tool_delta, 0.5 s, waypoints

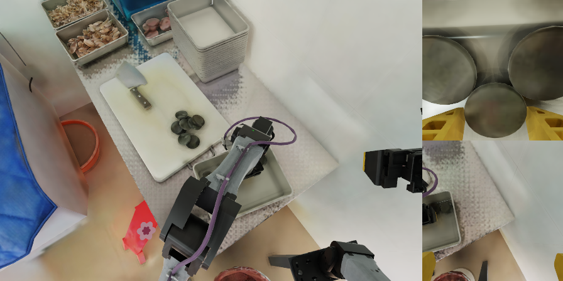R 336 392 163, -1 76 65, 100 -5 7, 93. L 90 732 233, -2 100 -1, 94 2 35, 45. Camera 750, 0 90 44, 100 0 0

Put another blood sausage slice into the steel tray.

R500500500500500500500 L500500500500500500515
